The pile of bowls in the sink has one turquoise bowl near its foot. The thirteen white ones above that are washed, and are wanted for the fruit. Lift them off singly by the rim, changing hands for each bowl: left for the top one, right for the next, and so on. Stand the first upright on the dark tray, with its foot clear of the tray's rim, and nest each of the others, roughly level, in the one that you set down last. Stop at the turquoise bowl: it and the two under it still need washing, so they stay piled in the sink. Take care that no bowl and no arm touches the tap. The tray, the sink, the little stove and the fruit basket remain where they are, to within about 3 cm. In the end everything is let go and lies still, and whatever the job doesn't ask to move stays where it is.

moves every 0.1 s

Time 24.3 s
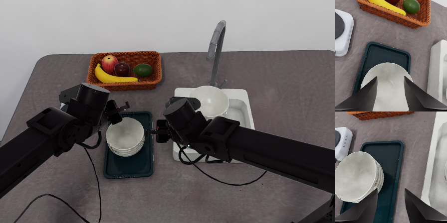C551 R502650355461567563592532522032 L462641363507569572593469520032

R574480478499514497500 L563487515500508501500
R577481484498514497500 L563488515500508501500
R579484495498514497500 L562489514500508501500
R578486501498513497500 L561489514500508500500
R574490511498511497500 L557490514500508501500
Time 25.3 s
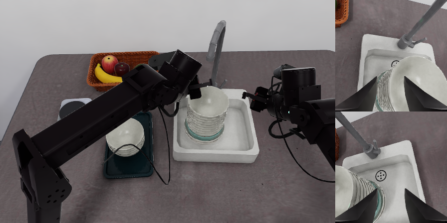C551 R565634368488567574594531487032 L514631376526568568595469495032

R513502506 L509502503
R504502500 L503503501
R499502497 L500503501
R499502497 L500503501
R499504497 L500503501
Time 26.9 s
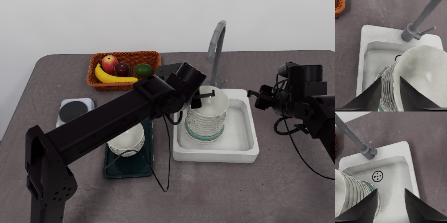C551 R567635368487568572594530488032 L516642377524571566596472495020

L502501501502500497493
L502497501501500498491
L501495500501500498494
L501496500501500499488
L501497500501500499491
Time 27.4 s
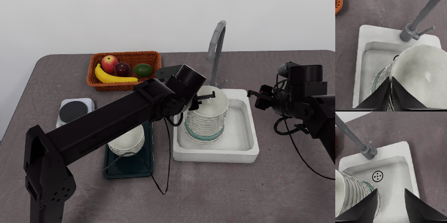C551 R567635368487568572594530488032 L517643377526569567595471494003

L499491500
L499485500
L488464496500497499500
L478447493500496499498
L455455489501491499498
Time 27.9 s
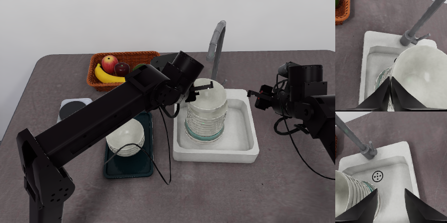C551 R567635368487568572594530488032 L511631375523570568596471496002

L436471485501488499498
R490500502 L427500485500484499498
R479500505 L428517485501483498498
R470500509 L433529487502483498499
R468499512 L437532489503483497498
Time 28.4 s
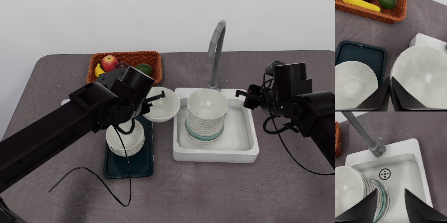C551 R559635370486569571595530490032 L477637365505571570595474520002

R467499512501503501500 L440534491504484496498
R468498511501503501500 L441535491504485496498
R476499509501503501500 L454527494504489496498
R483499508 L465520497504492497498
R492499505 L484507501504497497498
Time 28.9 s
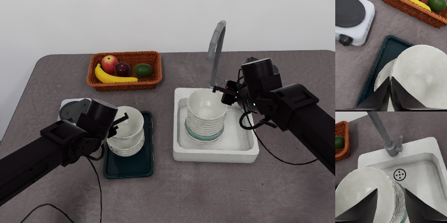C551 R546635373486568572595531489032 L453654360492571570589474537002

R497499503 L497498502504500497498
R500499502 L504493503503501497498
R500499502 L504493502502500497498
R500499502 L503494502502500498498
R500499502 L503495501502500498498
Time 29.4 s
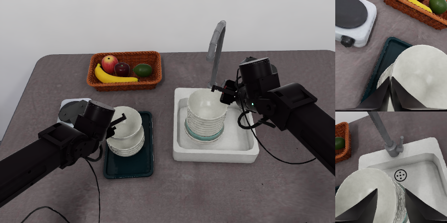C551 R546635373487568572594531488032 L453654360492570571589472537002

R500500502 L503495501
L502496501
L501498501
hold
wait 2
R498510500 L500512500499500497498
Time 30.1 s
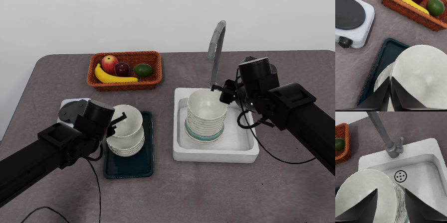C551 R546635374487568573594531488032 L454653360493569572588470536002

R497521500 L499525500499500495498
R497526500500500500488 L498532500498500496498
R498522501501500500488 L499531501
R499513502501500500487 L500522502
R499507501501500500493 L500516501
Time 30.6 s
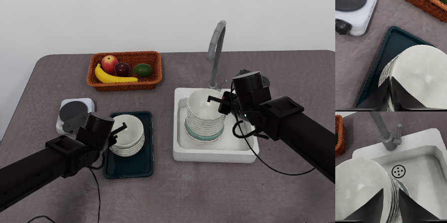C551 R545645373488568572595530488016 L453665360497570571587467537002

R499502501501500500491 L500509501
R500501500500500500494 L499507501
R500500500500500500489 L499504500500500499530
R501501500500500500492 L499503500500500500530
R499494499 L499495499499500500522
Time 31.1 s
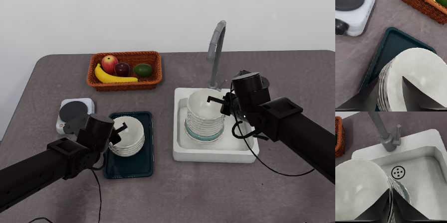C551 R545645374488568573595530487004 L454666361498569573586465536029

R499488499 L497489497498500501505
R488467500500497501500 L487482495
R477449501500496501497 L476480492498500503500
R455456499500492501497 L465480490497501505500
R442476496499490500497 L461481489497502505500
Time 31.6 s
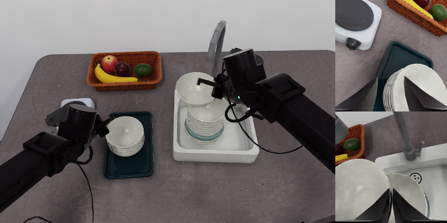C551 R533629374482566572595531496004 L445654360496567574586464537031

R431505495497486499497 L459483488497502505500
R429516497499485499497 L460484488497502505500
R429524498500485500497 L465487489497502505500
R429527500502485501497 L470490490497503504500
R431529500502486502497 L484498493497503502500
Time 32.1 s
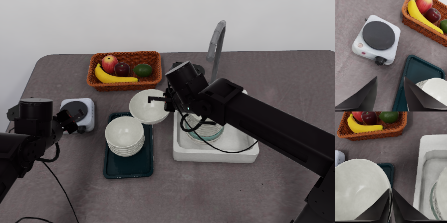C551 R499640371467570563594529518004 L428644356493567574587468537031

R432531500502486502497 L495503495497502502500
R445524500502490502497 L501505497497502501500
R458518501502493502497 L500505497497501501500
R478506503502497502497 L500505497
R491499503 L500505497
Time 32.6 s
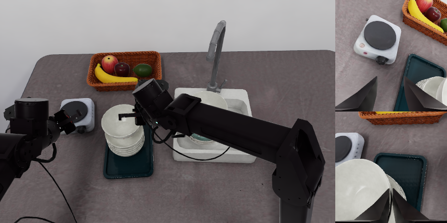C551 R480652369459569559591529529004 L428644355494568574588468536031

R498495503 L500504498
R498496503 L500503499
R499496502 L500502499
R499497502
R499498502
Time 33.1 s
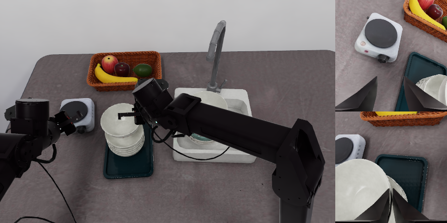C551 R480651370458568560591530530004 L428645355494569573588469536031

R499498501
hold
hold
hold
R501512501498500500497
R501524502496500500497
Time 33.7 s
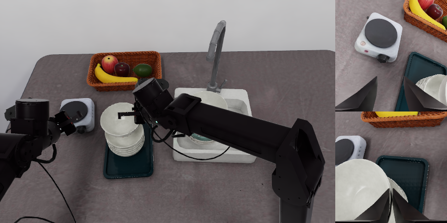C551 R480652371457568559590531530004 L428645355494569573588469536031

R501532501495500500497
R500533499496500500497
R499523499
R498515500
R499508500
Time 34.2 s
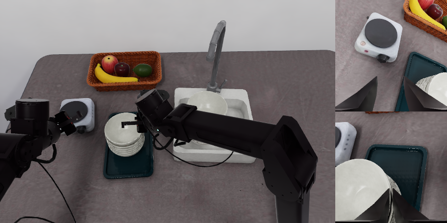C551 R480663370458571557591531529004 L428645355494569573588469536031

R499506500
R500504500499500500529
R500504500499500500529
R501496499499500500521 L513498504500501500500
R502489497 L526497508500502500500
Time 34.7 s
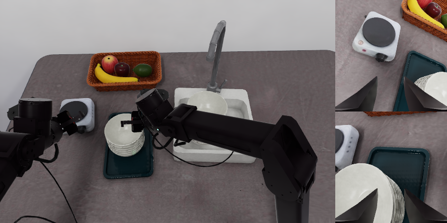C551 R479662371457569557590532529031 L431645356495569572589470535031

R516472488498501498500 L541494513501504500500
R531458478498503498500 L548491515501504500500
R551457478499506498500 L557489517501506500500
R566467482499510498500 L563490518501508500500
R577481489498513496500 L567491517501509500500
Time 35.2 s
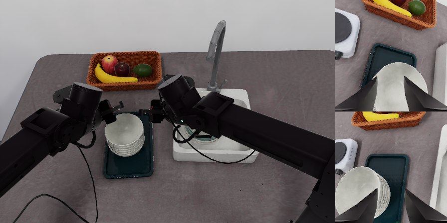C551 R498642365461568562592533522032 L458642364505570572593470522031

R580486493499514497500 L569492516501509500500
R582493497499514497500 L571491516501510499500
R582498498499514497500 L571492515501510500500
R580504499499513498500 L571493514501510500500
R579506499499512498500 L571495513500510501500
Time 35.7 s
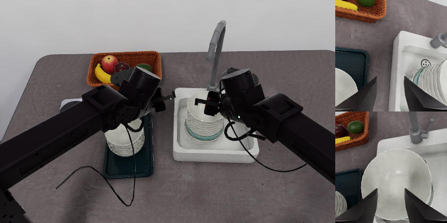C551 R537638367478567570595532499032 L493638372520569570595469503031

R577507499499510498500 L564496512500508501500
R575508499499508499500 L558498510500507501500
R558508499499505499500 L542499507500504501500
R543506499499502499500 L530501505500503501500
R519504498 L514502503
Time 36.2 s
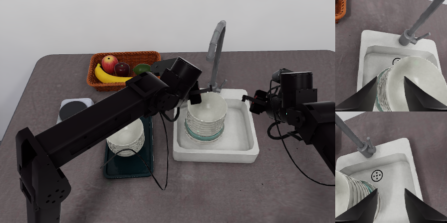C551 R567640369489568573594531486032 L515637377527569568595469494031

R505503497 L505502502
R498502497 L500502501
R499502497 L500502501
R499502497 L500502501
R499502497 L500502501
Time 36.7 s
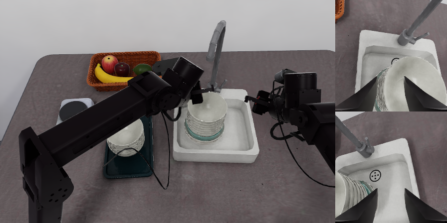C551 R567640369488567573594531487032 L516637377527569568595469494031

R499502498 L500502501
R499501498
R499501499
hold
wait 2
L502511500
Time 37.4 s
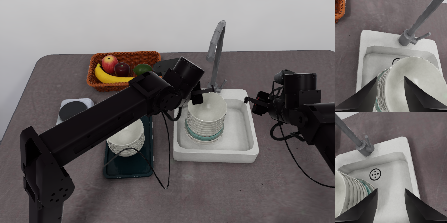C551 R567641368488568572594531487032 L515638377526569568595470494031

L503521500
L503525500500500500488
L503520501501500499488
L503512501501499499487
L502506501501499499493
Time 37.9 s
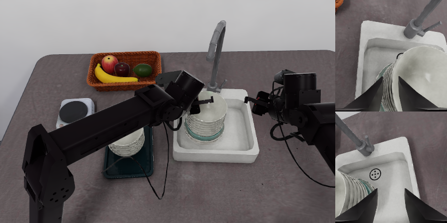C551 R567641368488568572594531487032 L516648377525570567596471494016

L501501501501499498491
L500501500500500499494
L500499500500500499488
L500499500500500499492
L500493500
